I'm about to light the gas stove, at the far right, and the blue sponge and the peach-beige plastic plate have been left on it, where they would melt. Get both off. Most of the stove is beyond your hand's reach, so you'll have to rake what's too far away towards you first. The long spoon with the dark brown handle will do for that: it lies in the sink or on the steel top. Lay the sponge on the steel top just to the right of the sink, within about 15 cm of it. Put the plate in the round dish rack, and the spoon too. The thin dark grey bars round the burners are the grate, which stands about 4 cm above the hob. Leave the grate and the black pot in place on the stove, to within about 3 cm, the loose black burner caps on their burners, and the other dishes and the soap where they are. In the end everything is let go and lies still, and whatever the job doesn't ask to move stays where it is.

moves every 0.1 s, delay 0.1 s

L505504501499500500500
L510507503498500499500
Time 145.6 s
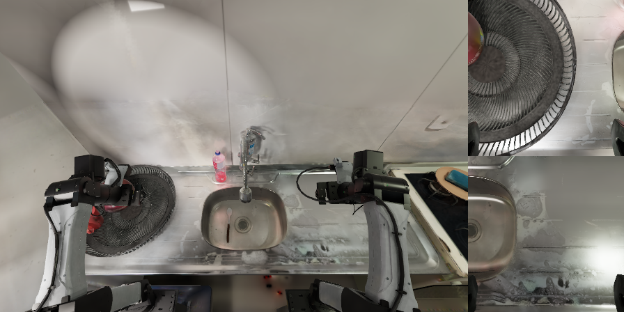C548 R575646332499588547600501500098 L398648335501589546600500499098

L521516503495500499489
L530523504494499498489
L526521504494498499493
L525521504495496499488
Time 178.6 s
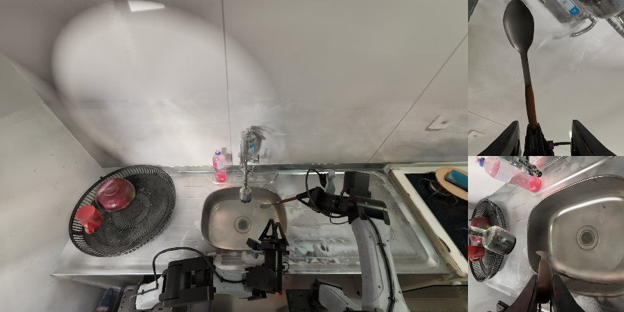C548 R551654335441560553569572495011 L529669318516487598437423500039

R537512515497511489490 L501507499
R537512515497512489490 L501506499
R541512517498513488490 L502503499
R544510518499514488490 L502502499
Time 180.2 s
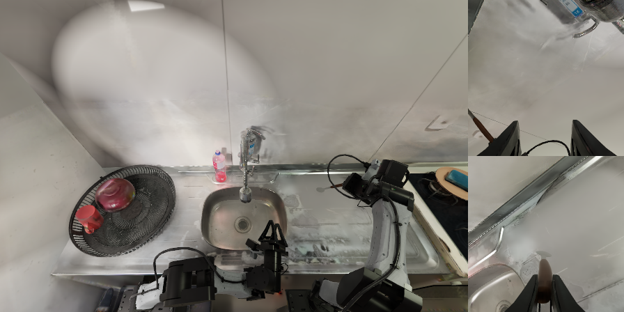C548 R600656349503573568581539455011 L529671318517487598438421500039

R552501500498516489490
R552500498498517488490
R553500496498517488490
R551498495498516489490
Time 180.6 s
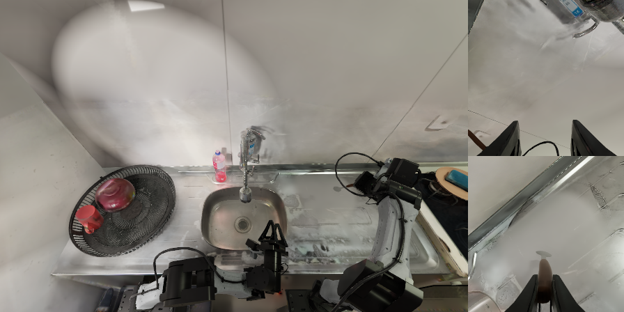C548 R613656348520573566577530443011 L529671318517487598438421500039

R553497493498517489490
R554497492498518488490
R551497491498517489490
R552497488498518489490
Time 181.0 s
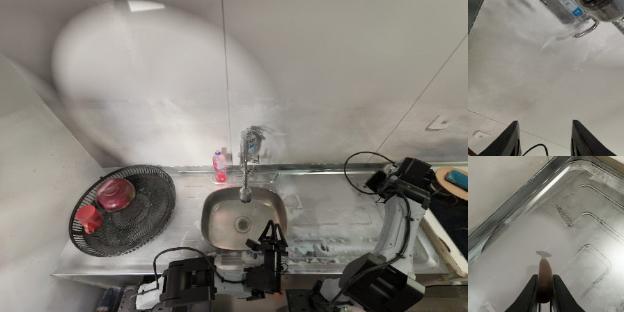C548 R627654346536571561570522432011 L529671318517487598438421500039

R552495486498518489490
R550495486498518489490
R550494483497518489490
R551494481497519489490
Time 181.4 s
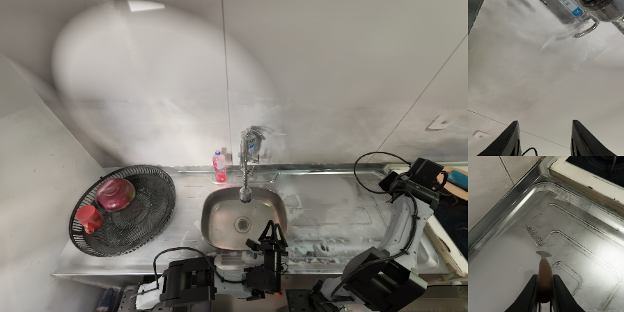C548 R640652343551568553561515422011 L529671318517487598438421500039

R548494480497518489490
R548494478497519489490
R545494477497518490490
R543493478498517490490
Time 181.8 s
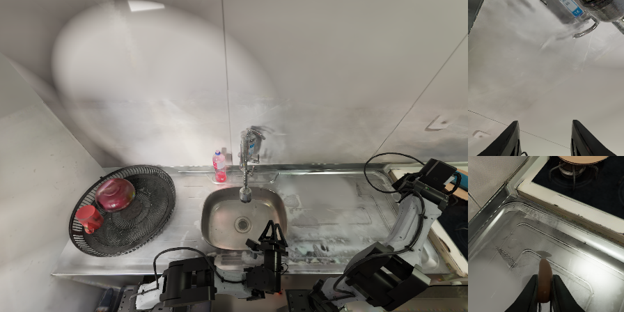C548 R652650337565563542550508413011 L529671318517487598438421500039

R534495482498514492490
R528496485498512493490
R525497487498511494490
R525498487499511494490
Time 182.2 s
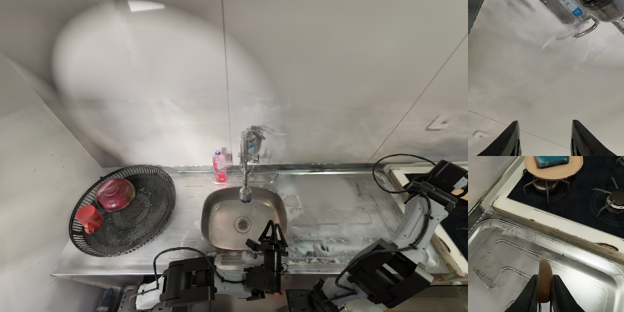C548 R660648332573559534540503408011 L529671318517487598438421500039

R523499487499510495490
R521500488499509496490
R518500490499508496490
R517500491499508496490
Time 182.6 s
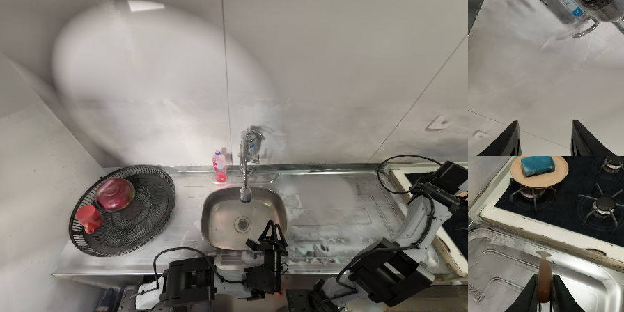C548 R664647329577557529535501406011 L529671318517487598438421500039

R516500492499508496490
R517500491499508497490
R516501492499507497490
R514501493499506498490
